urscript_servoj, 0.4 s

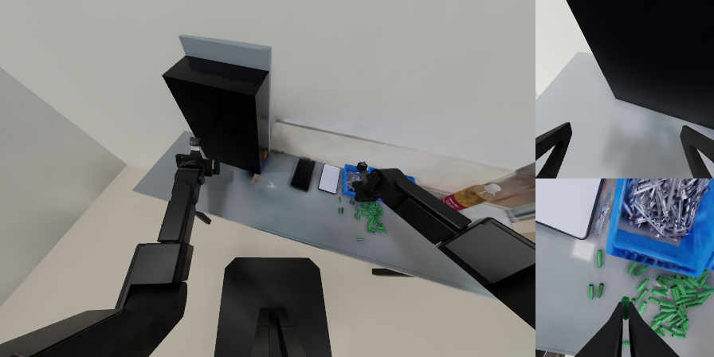R joints -14 41 37 -88 -46 -23 74, 469 -322 76, 5 -1 -100, 5 -100 1, 5. L joints 6 -9 1 86 -1 1 -34, 608 288 146, 84 13 -53, 4 -98 -18, 99. Torso joints 0. Base. Camera 219 27 655, 51 0 -86, 0 -100 0
servoj([-0.2445, 0.7115, 0.6529, -1.5326, -0.8109, -0.4048, 1.2862]) # right
rq_move(242) # right
servoj([0.1006, -0.1620, 0.0101, 1.4938, -0.0192, 0.0156, -0.5939]) # left
rq_move(2) # left
set_torso([0.000])
set_base([0.000, 0.000, 0.0000])

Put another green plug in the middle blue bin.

servoj([-0.3253, 0.8048, 0.5945, -1.2777, -0.9004, -0.1325, 1.1487]) # right
rq_move(255) # right
rq_move(3) # left
set_base([0.000, 0.000, -0.0001])
